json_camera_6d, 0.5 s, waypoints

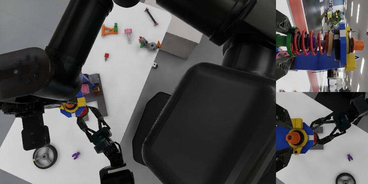R -251 39 592, 0 18 98, -98 19 -3, 43. L -242 82 764, -60 -77 22, 80 -59 14, 46. Camera 958, 0 -18 -98
{"right": {"position": [-0.251, 0.039, 0.592], "rotation": [0.190, 0.966, -0.178, -0.982, 0.187, -0.033], "gripper": 0.043}, "left": {"position": [-0.242, 0.082, 0.764], "rotation": [-0.020, -0.260, -0.965, 0.797, -0.587, 0.141], "gripper": 0.046}}

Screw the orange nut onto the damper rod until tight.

{"right": {"position": [-0.250, 0.037, 0.583], "rotation": [0.189, 0.966, -0.178, -0.982, 0.186, -0.033], "gripper": 0.044}, "left": {"position": [-0.240, 0.089, 0.764], "rotation": [-0.021, -0.267, -0.964, 0.791, -0.593, 0.147], "gripper": 0.048}}
